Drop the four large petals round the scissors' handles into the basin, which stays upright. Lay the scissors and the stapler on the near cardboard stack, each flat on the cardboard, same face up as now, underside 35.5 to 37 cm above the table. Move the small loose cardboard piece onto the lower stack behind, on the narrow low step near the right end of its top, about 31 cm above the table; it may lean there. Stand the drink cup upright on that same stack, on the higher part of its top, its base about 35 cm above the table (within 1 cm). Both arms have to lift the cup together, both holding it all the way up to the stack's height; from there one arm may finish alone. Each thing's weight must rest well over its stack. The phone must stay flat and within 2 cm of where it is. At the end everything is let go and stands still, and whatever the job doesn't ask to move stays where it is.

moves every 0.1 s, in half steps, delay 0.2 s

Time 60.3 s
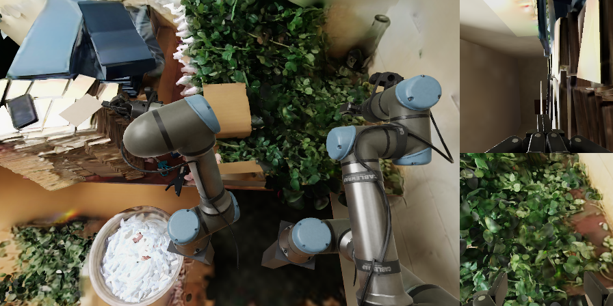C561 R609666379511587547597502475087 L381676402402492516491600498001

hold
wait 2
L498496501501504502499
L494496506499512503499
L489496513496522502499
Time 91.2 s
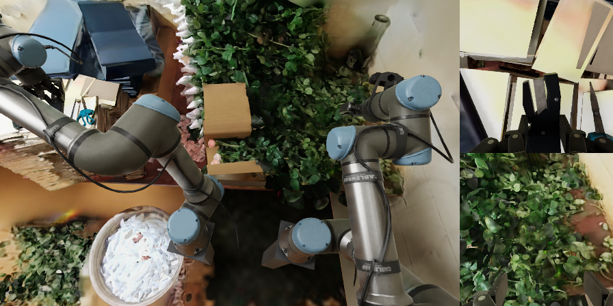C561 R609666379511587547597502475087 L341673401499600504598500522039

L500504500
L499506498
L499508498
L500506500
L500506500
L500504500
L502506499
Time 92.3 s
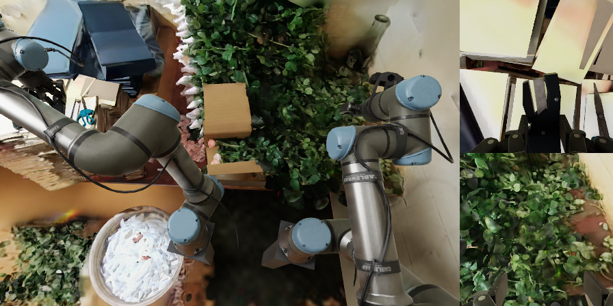C561 R609666379511587547597502475087 L341676401500600503598499522039

L502502499
L502502499
L500502500
hold
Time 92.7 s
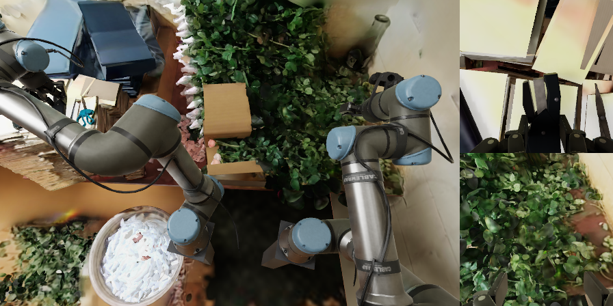C561 R609666379511587547597502475087 L341677401500600504598500522039

hold
hold
hold
L502498499500500500514
L502498499500500500509
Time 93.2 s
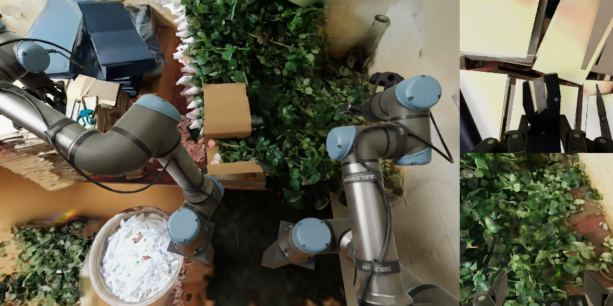C561 R609666379511587547597502475087 L341677401500600504598500522039

L502500499500500500509
hold
hold
hold
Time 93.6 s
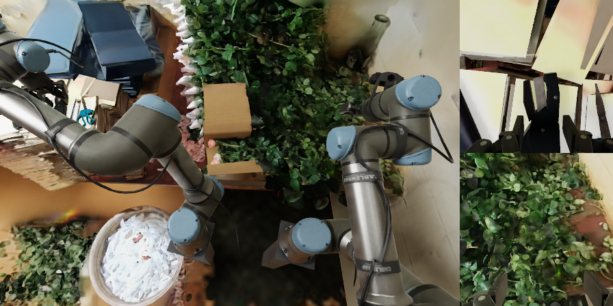C561 R609666379511587547597502475087 L341677401500600504598500522049

hold
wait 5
L500488500500500500540
L500476500500500500540
L498466501500500500539
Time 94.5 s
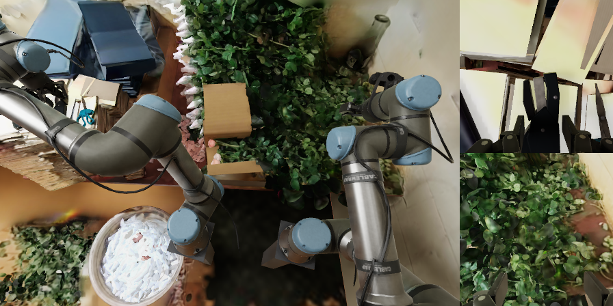C561 R609666379511587547597502475087 L341677401500600504598500522049

L498470501500500500525
L498470501500500500512
L500470500
L498470501
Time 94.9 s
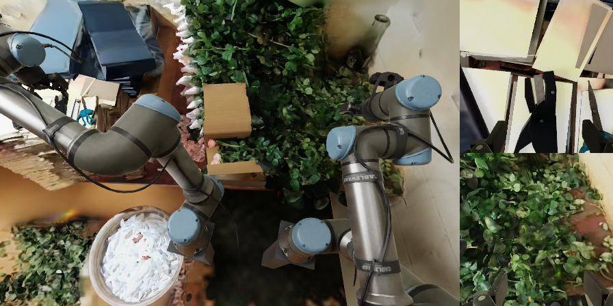C561 R609666379511587547597502475087 L341671401499600504598500522088

L498476501
L498488501
hold
L498504501
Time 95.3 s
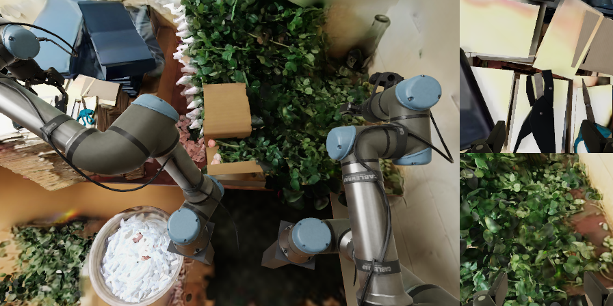C561 R609666379511587547597502475087 L341666401499600504598500522088

L498504501
hold
hold
hold
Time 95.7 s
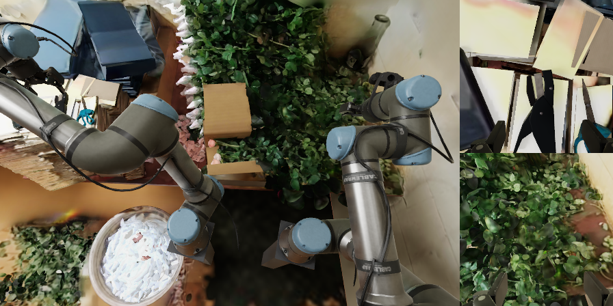C561 R609666379511587547597502475087 L341666401499600504598500522088

hold
L501500502
L506502506501500502500
L509504513503500505500
L518508520507500510500
L525506525512498514500
L534510529515498515500
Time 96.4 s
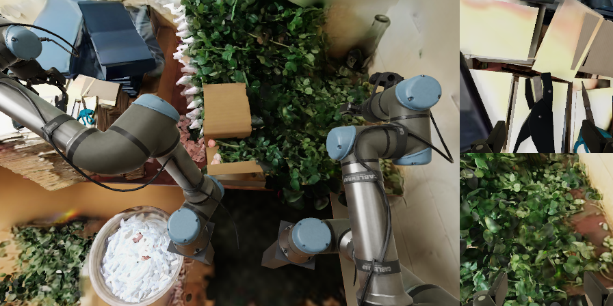C561 R609666379511587547597502475087 L342667402497600505598501522088

L541512533516500516500
L549514535518500517500
L558516535522500520500
L567520532525500521500
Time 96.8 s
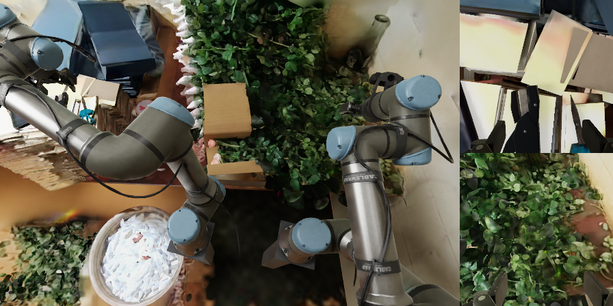C561 R609666379511587547597502475087 L348669407488598514597508523088

L577524529526502522500
L586526524526502522500
L595528519528502521500
L602532511529502520500
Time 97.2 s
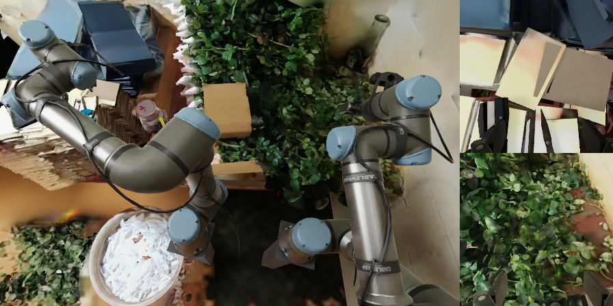C561 R609666379511587547597502475087 L360674413475593529595518525088

L609536504531504520500
L614538497531506520500
L618538491530506518500
L620538482532506517500
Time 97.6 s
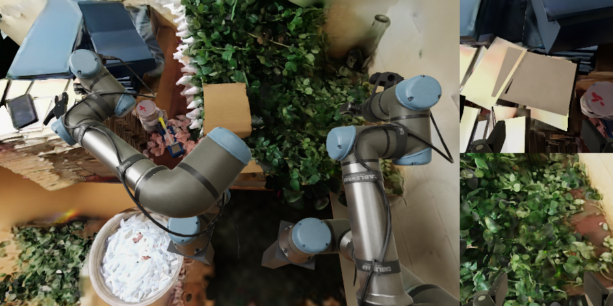C561 R609666379511587547597502475087 L378680415465582546593525527088

L621540475531506515500
L617540468530506513500
L613540466527506512500
L607538462526506511500
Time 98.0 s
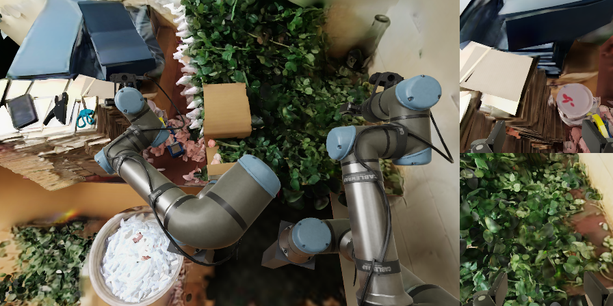C561 R609666379511587547597502475087 L400687412459567562591529529088

L600536462524506510500
L586532462521506509500
L575528466518506508500
L562524471515506506500
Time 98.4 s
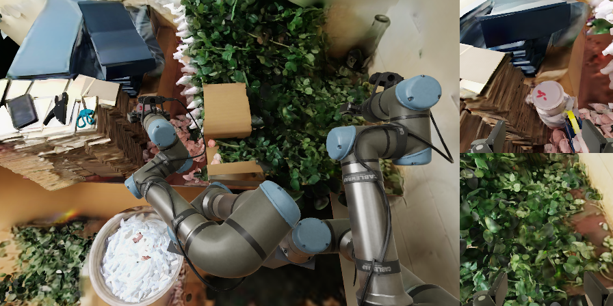C561 R609666379511587547597502475087 L419694405457554573590531530088

L545516478511504503500
L526510486506502503500
L512504493
L505502497
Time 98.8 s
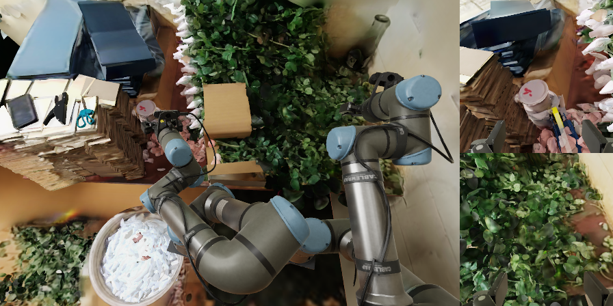C561 R609666379511587547597502475087 L429699400458546578590531530088

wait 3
L499500503
L492498511504500498500
L484498525505500497500
L474498537509500495500
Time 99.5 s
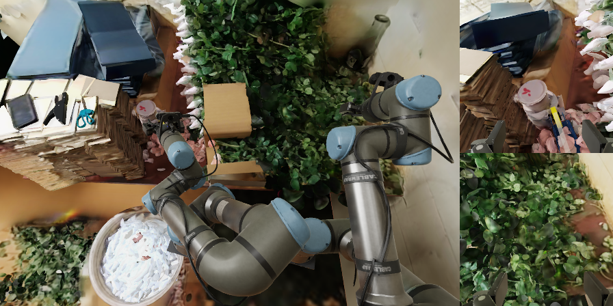C561 R609666379511587547597502475087 L430699400458544579590532530088

L466500546511500494500
L459504554512502493500
L453510560514502492500
L449520562516502491500
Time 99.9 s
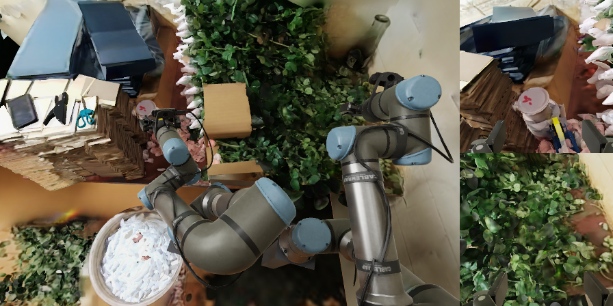C561 R609666379511587547597502475087 L425699407459541581591527532088

L448528563518502490500
L445538562518502490500
L447548558518504490500
L450558550515504490500
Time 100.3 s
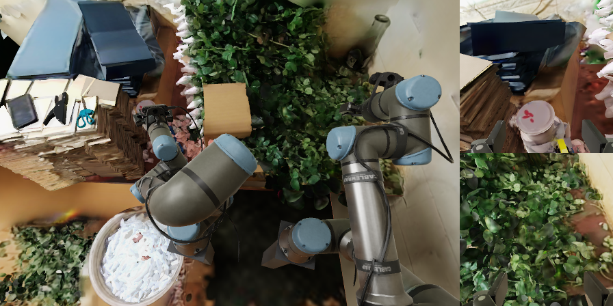C561 R609666379511587547597502475087 L416703418462535586593519533088

L458566544515504490500
L463570536516504491500
L471574527516504491500
L478572519512504493500
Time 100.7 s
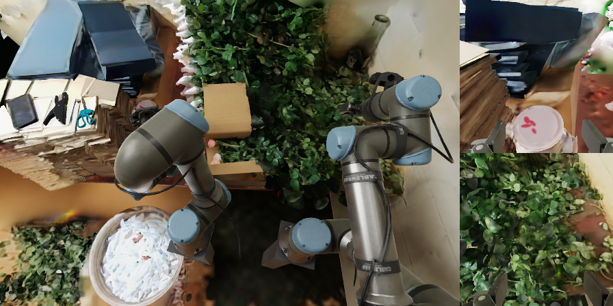C561 R609666379511587547597502475087 L408713427467528590594510532088

L486570512510504493500
L490562507509504495500
L495554503509502495500
L498540501507502496500
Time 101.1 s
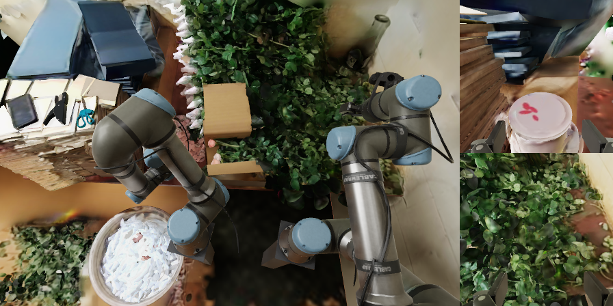C561 R609666379511587547597502475087 L404726431470522593595503530088

L500526500
L498510501
hold
hold
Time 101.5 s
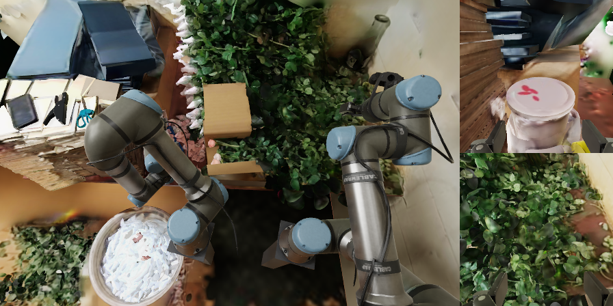C561 R609666379511587547597502475087 L404733431472519594596500529088

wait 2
R494498510500498500500
R476496536500490500500
R447490574503480501500
R414490615503468501500
R379490646504458503500
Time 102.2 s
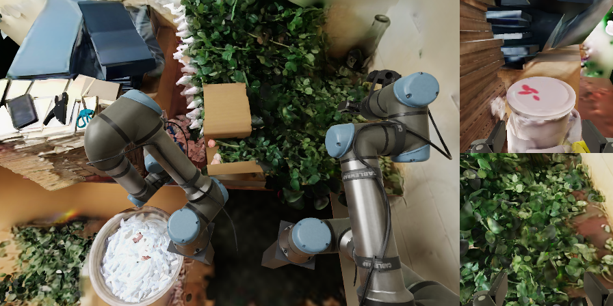C561 R607665383509587548598502478087 L403733431472519594596500529088

R342496670504448503500
R304506684506442503500
R266520689506436503500
R228538682506430503500
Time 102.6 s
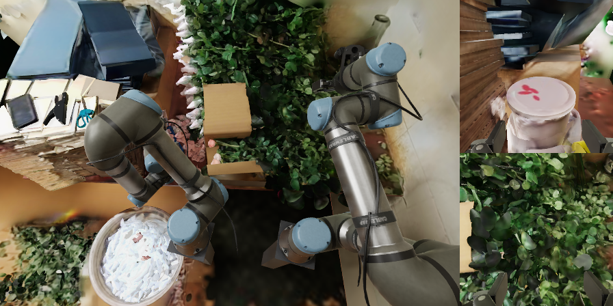C561 R584664409495586551600503505087 L403733431472519594596500529088

R315528612504454503500
R296542597505454502500
R252560592508446502500
R278556577506452503500
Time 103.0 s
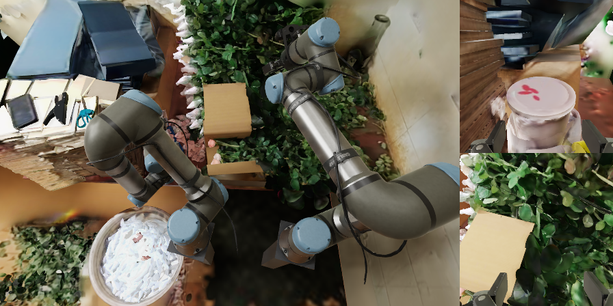C561 R544669438475584548591504541087 L403733431472519594596500529088

R275568554506452503500
R241586538509448504500
R269578532509454504500
R280584506507456505500
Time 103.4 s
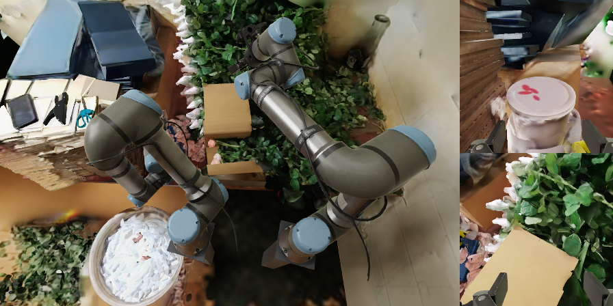C561 R502680451459581542575503567087 L403733431472519594596500529088

R262598486507452505500
R288590483506458503500
R314590467507462505500
R314596451507460505500
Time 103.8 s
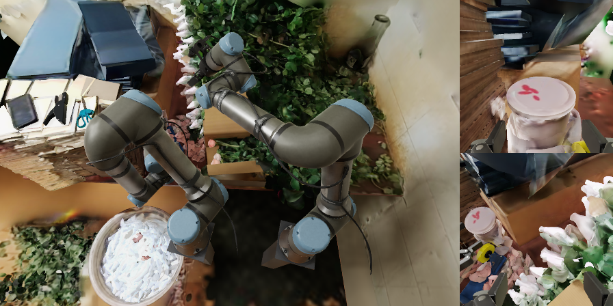C561 R457697452445578531550501587087 L403733431472519594596500529088

R265624428508450507500
R315604428507460505500
R366582441505472504500
R420550462504482503500
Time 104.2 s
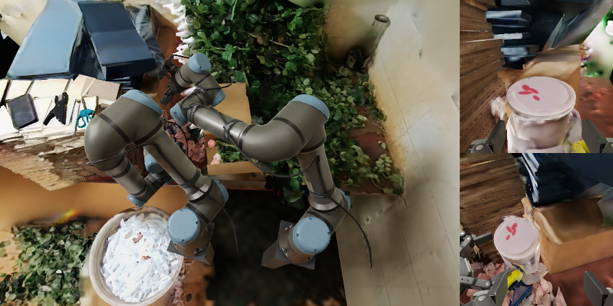C561 R422715443436575519526498596087 L403733431472519594596500529088

R465524482501492502500
R492506493
hold
hold
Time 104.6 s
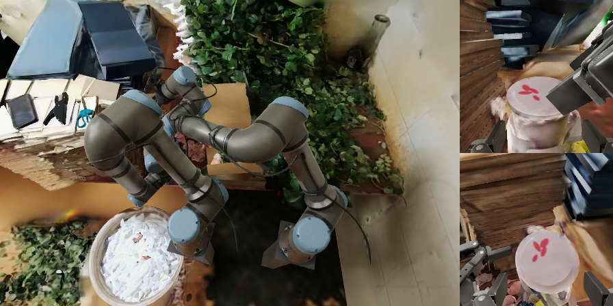C561 R408724436433573514516496599087 L403733431472519594596500529088

hold
hold
R490508503 L498502508
R483516507 L495502516
R479522507 L494504522
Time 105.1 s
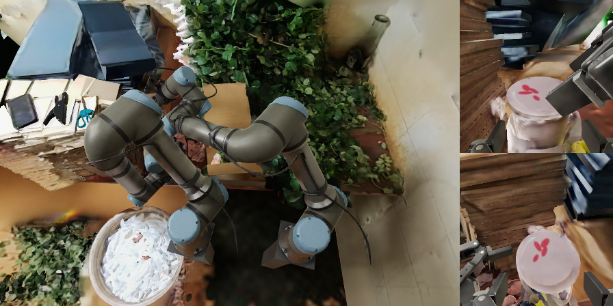C561 R408724436433573514516496599087 L403733431472519594596500529088

R481520506 L494506519
R483518507 L495506516
R484516509 L497504515
R488516507 L496504514
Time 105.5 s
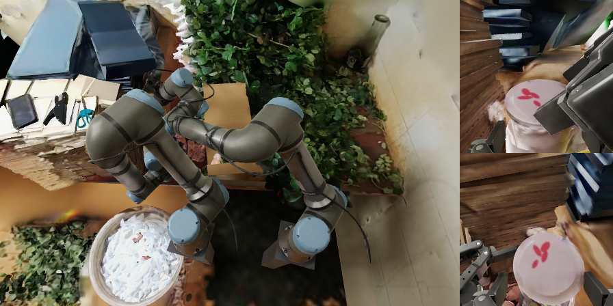C561 R404727437433573513516497599087 L402733434472519594596500529088

R487514505 L496506514
R489514504 L497506511
R488514502 L499504510
R489514501 L499504510
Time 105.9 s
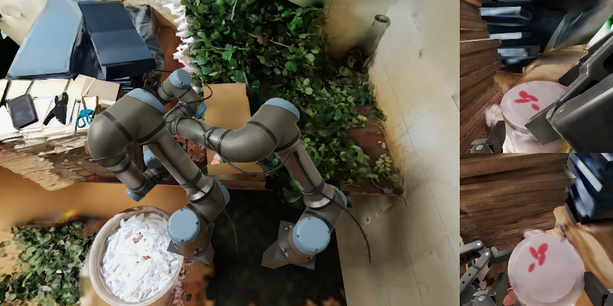C561 R402730439433573514516496599087 L401733437471519594596500529088

R491514500 L499504510
R491512500 L500504509
R491510500 L501504506
R493508499 L500504504
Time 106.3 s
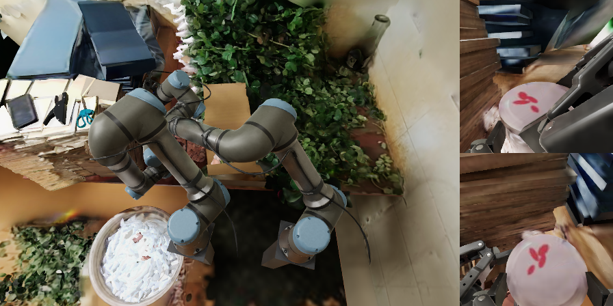C561 R401731439433573514516496599088 L400734438471519594596500529088

R497506499 L502504504
R499504498 L503504501
R499504498500500500474 L503504501499500498474
R499504498500500500474 L503504501499500498474
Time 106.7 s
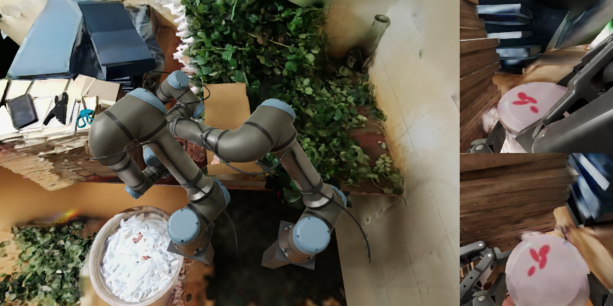C561 R400732439433573514516496599088 L400734439471519594596500529088

R499504498500500500474 L503504501500500500476
R496504493497498499478 L503500496500502500481
R499504498499500498479 L503500501500502500482
R496504493497498499479 L503500496499502498482
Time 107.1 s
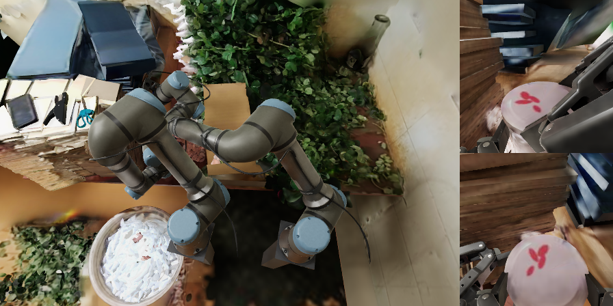C561 R400732440433573514516496599083 L400734439471519594595500530081

R498504496 L503500501500502500482
R498504496
R498504496
R498506496
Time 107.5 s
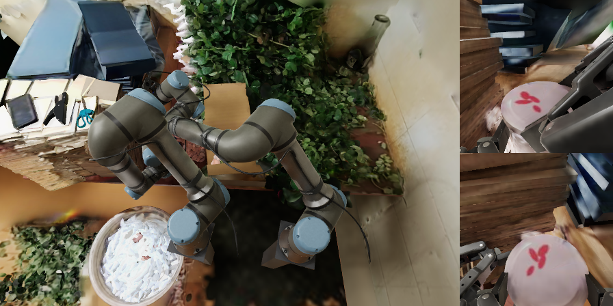C561 R400732440433573514516497599083 L400734438471519594596500529081

R498506496
R498492496 L504488500
R498480496 L503476501
R498478496 L503474501
R499488498 L504482503
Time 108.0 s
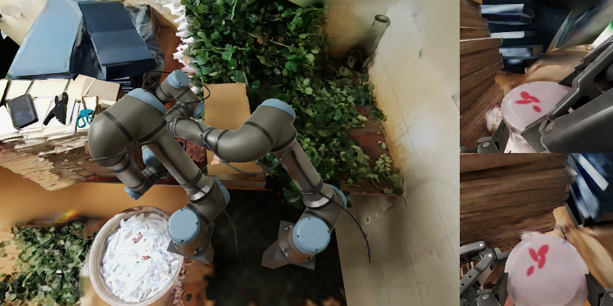C561 R400731440433573513516497599083 L400733438471519594596500529081

L504494500
L504496500
L504496500
L504496503
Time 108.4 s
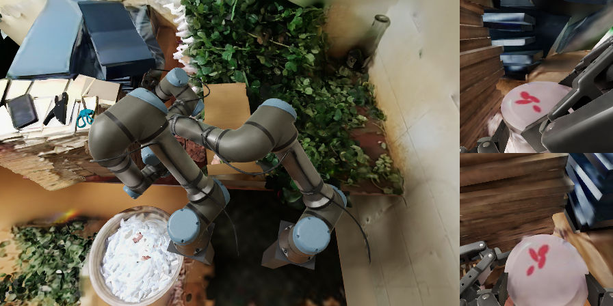C561 R400729440433573513516497599083 L399731438471520594596500529080

L504496503
L504496503
L505496502
L505496502
L505496502
L503496501
L503496501
L504496503
R499488498 L504484503
R499476498 L504472503
R498466496 L504462500
R500466496 L504462500
R500466496 L504462500
R498466496 L503462501
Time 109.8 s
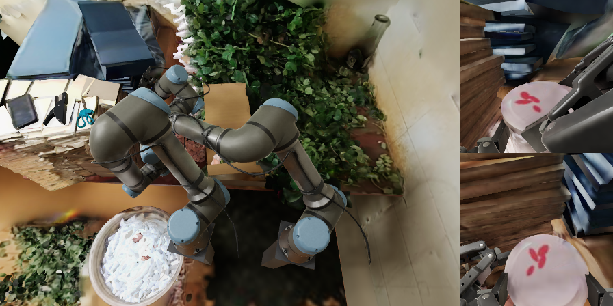C561 R400725440433573513516497599083 L400727438472520594596500529080

R498468496 L503464501
R498468496 L503466501
R498468496 L503464501
R498468496 L503464501
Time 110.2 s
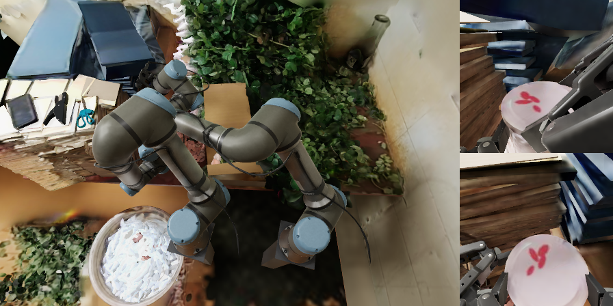C561 R400719440433573513516497599083 L400721438472520594596500529080

R498466496 L503462501
R498466496 L503464501
R498466496 L503462501
R498466496 L504462503
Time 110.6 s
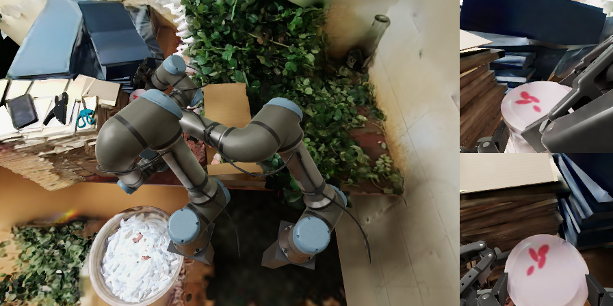C561 R400713440433573513516497599083 L400715438472520594596500529080

R498466496 L504462503
R498468496 L504464503
R500468496 L505464502
R503466496 L507464501
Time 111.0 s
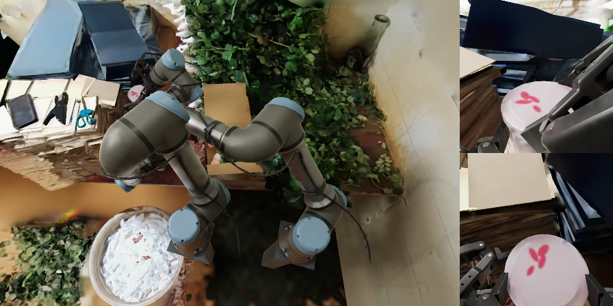C561 R400707440433573513516497599083 L400709438471520594596500529080

R503466496 L507462501
R503466496 L507462501
R503466496 L507462501
R503466496 L507462501
